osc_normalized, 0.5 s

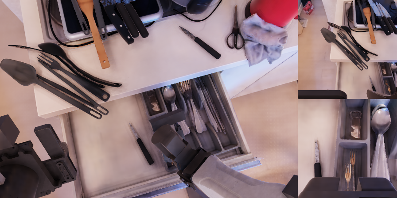R 303 -28 78, 48 12 -87, 12 -99 -6, 3. L 335 218 395, 71 3 -70, 4 -100 0, 74. Camera 287 39 792, 25 -6 -97, -25 -97 0

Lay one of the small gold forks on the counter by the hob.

[0.009, 0.003, 0.135, 0.001, 0.001, 0.000, 1.00, 0.000, 0.000, 0.000, 0.000, 0.000, 0.000, -1.00]
